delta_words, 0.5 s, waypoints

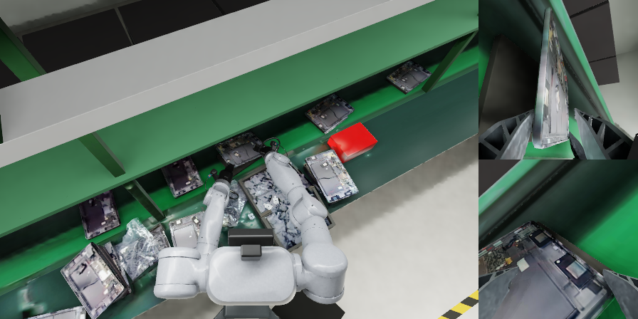R 107 1252 760, -21 62 76, 88 45 -12, 78. L -52 1196 629, 23 38 89, 37 -89 29, 38. Camera 1292, -1 88 48, 100 1 0

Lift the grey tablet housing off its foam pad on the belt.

R left 1 near 1 tipaway 0 L right 5 up 14 away 2 tipaway 3 ccw 1 tipright 3 close 38
